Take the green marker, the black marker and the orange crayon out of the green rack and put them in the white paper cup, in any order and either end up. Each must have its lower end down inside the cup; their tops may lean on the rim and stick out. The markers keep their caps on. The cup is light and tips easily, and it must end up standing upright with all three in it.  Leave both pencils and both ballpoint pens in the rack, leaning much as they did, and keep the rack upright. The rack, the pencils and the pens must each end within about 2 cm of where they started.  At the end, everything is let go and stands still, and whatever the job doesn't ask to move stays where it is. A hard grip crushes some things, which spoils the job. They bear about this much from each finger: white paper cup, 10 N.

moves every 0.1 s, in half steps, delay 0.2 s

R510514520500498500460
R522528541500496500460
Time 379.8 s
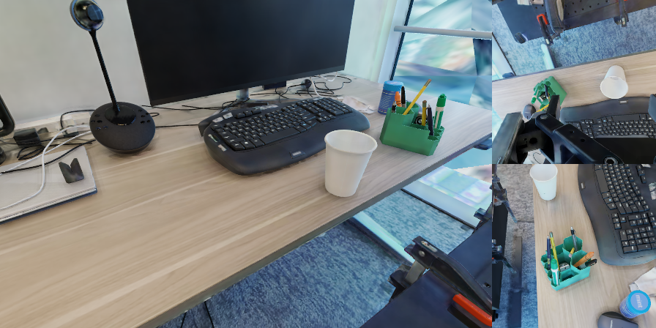C533 R561476306519594528406526478088e642413210

R540550577498492501460
R558568606498488501468
R569580628497486499477
R574588634497484499486
R573592637497482499495
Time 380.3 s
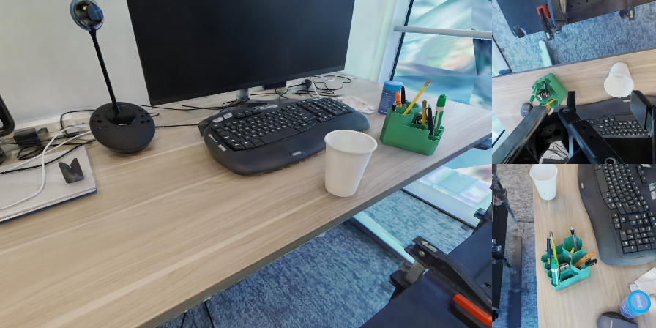C533 R566483315517594529406525475053e641412212

R572592635496482500500
R570592636495482498500
R570590636495482498500
R568592637497482497500
R567592639497482499500
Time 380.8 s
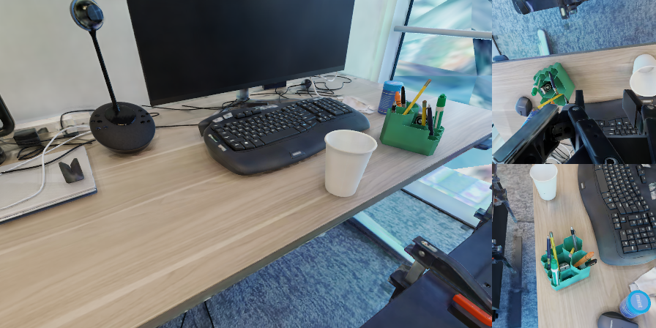C533 R580499339514595529409523466043e635406224

R567594639496482500500
R568594641496482500500
R565592646495482498500
R565592651497482497500
R564596653497484497500
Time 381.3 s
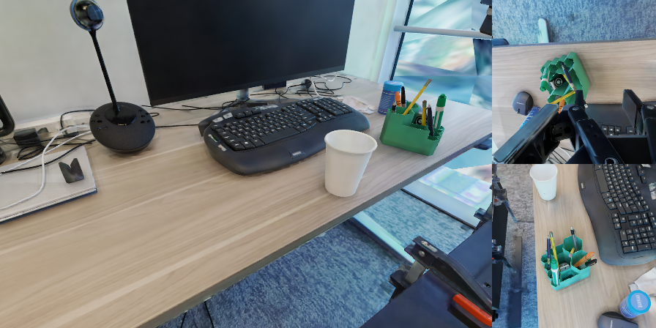C533 R594516362511595528412522457043e629402246

R564600653497484499500
R562602648497486499500
R559602642497488499500
R547588621499492498500
R535574602501494497500
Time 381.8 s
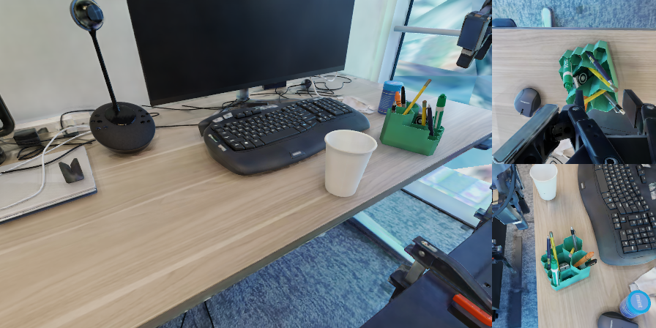C533 R607533384508596527416521451043e626405274

R519546572501494497500
R508524548501494497500
R504504533
R505496524
R505494519
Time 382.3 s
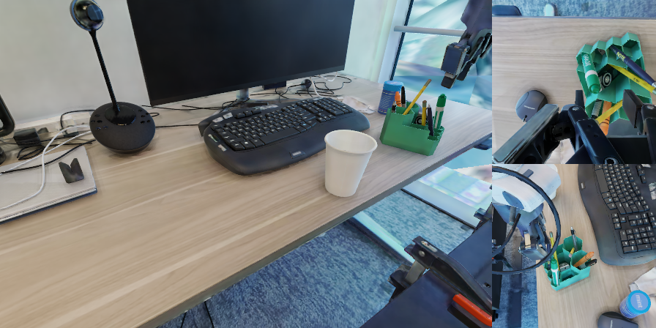C533 R612545397508596526417520449043e625412291

R506496515
R505498513
R505500509
R504502505
hold
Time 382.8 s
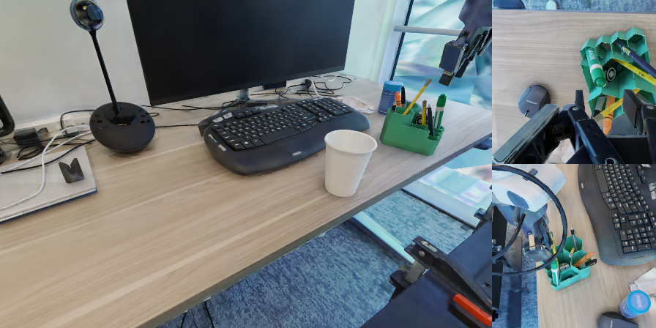C533 R612544399508596527417522448043e625413291

hold
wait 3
R499520503
R500542506
R502560510
R503564514
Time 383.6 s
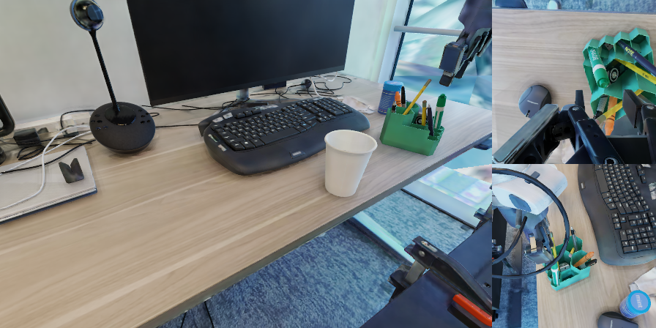C533 R612545399508596527418522447043e625413293

R506560515
R504542516
R503532514504504500500
R502524512504504500500
R502520510504504500500
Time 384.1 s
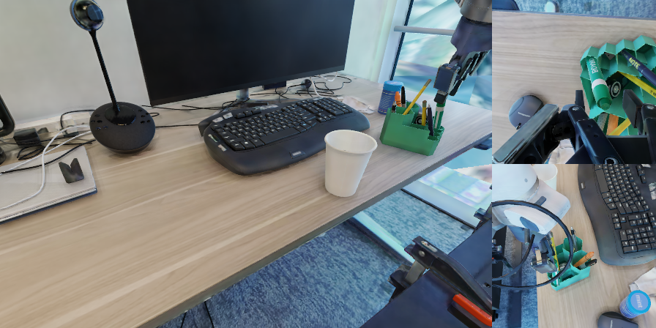C533 R613555400508596526419521446043e625418299

R501518508
R501518508
R500518506
R498518507
R498512507
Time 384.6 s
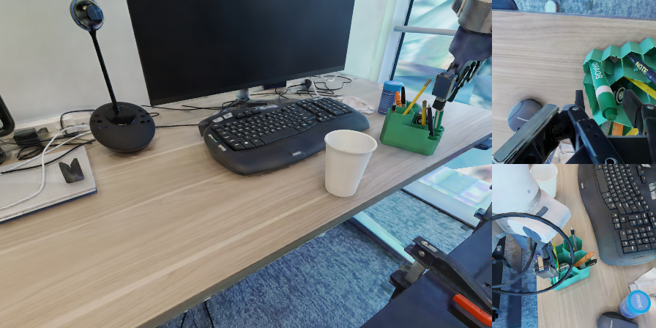C533 R615559401508596526419522446043e625420302

R496508506
R496502506
R495500504
R497498503
R497500503
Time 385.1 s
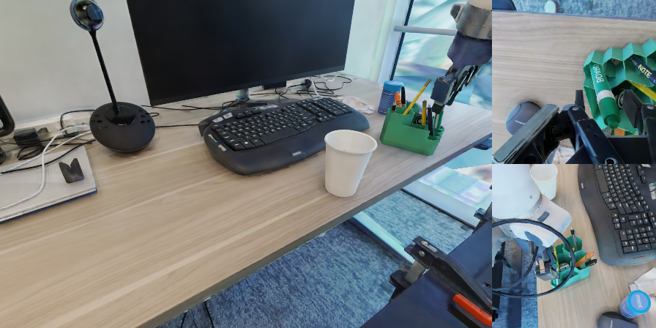C533 R615561402508596526419522446043e625421304

hold
hold
hold
hold
hold
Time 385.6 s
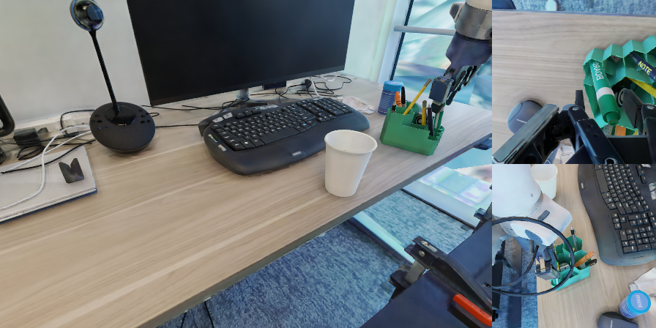C533 R614561402508596527418522447043e624421304

hold
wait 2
R499498498498500501460
R499498498498500501460
R499498498498500501460
R499498498498500501468
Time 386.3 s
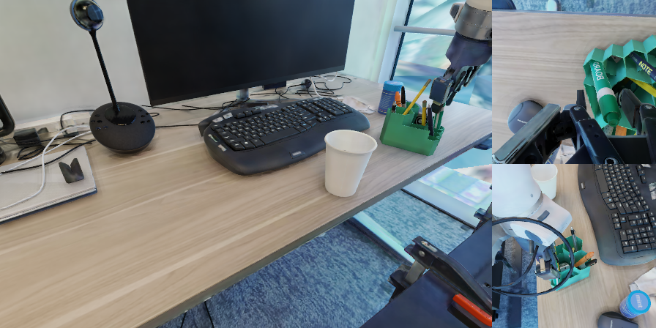C533 R614561402509596528418522448032e624422304

R499498498498500501477
R499500498498500501483
R499500498498500501483
R502500499498500501483
hold
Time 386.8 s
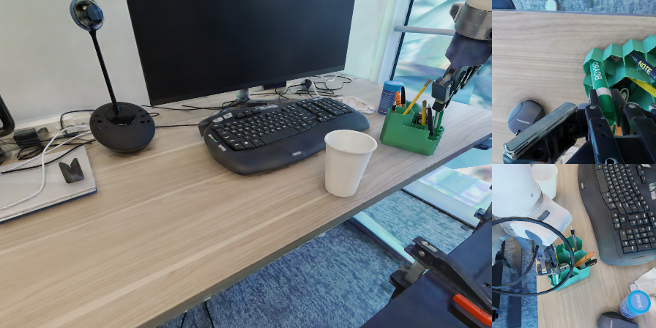C533 R614561402508596528418522448017e624422304

hold
hold
hold
hold
hold
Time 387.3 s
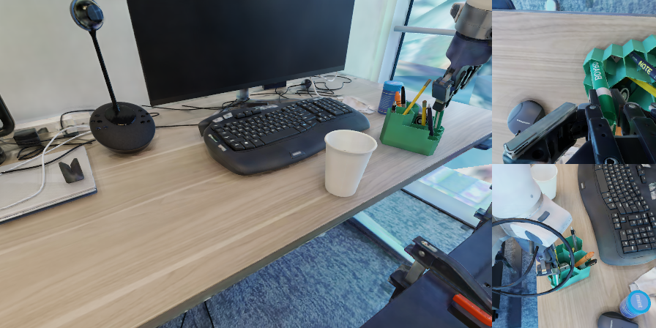C533 R614561402508596527418522447017e624422304

hold
hold
R499488496
R499478492499502498490
R496458491
R492440490
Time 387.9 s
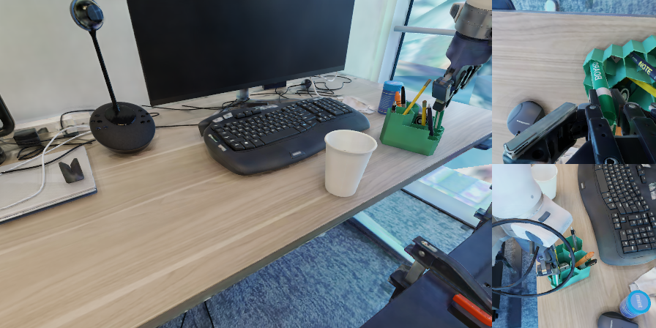C533 R614561402508596527418522447017e624421303

R489418489
R488402485
R489372483
R489350478498500501490
R471338464496504501490
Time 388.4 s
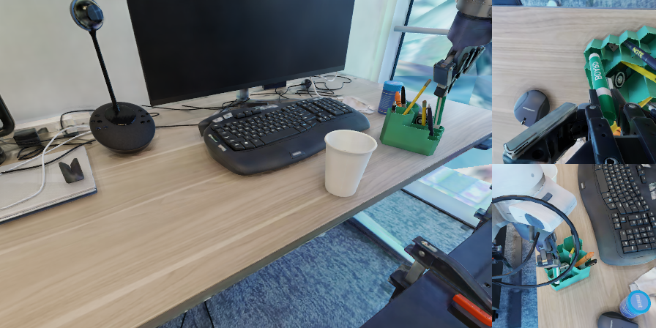C533 R612551403509596526418522448017e625417297

R453336452493506503490
R414374433489510504490
R385416420485514506490
R363462412483518507490
R354492411481522507490
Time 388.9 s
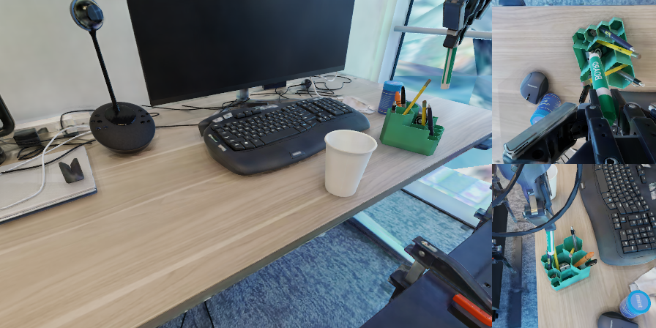C533 R603524397508597521416518449017e625408281

R353506413481526507490
R355508419481526507490
R357508425483526507490
R356510427483526507490
R360520432485524506490
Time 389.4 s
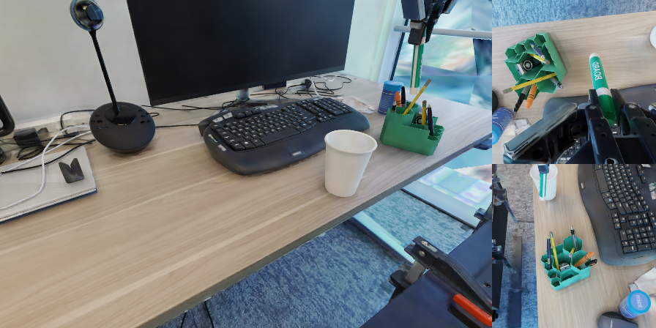C533 R574521378504600507410507456017e620406276

R364528437489520504490
R389532453492516501490
R412534466496512500490
R447526486497510499490
R475516503499510498490
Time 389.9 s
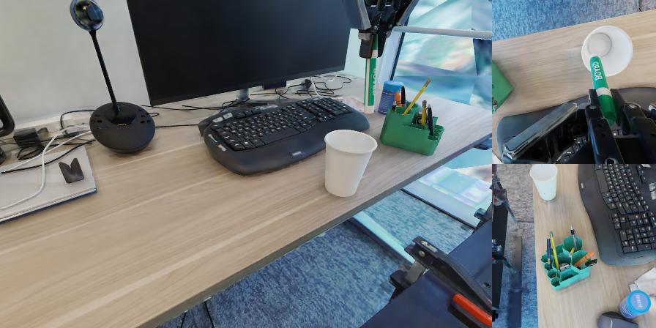C533 R548524363500600499407500463017e615408278

R494508513502510499490
R499504515502508499490
R501502514502508499490
R502502512502508499490
R502504512502506499490
